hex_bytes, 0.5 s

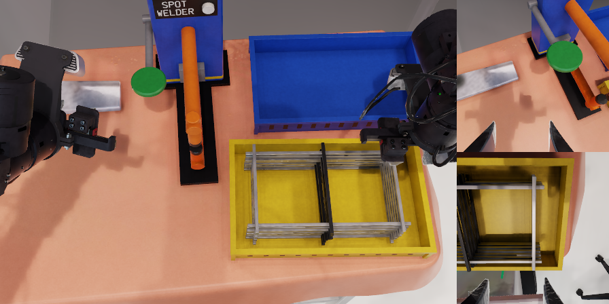R 251 682 299, -1 100 0, 100 1 0, 39. L -197 630 343, 20 70 68, 96 -1 -27, 40. Camera 868, 0 91 41, 100 -1 0

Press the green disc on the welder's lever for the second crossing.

done
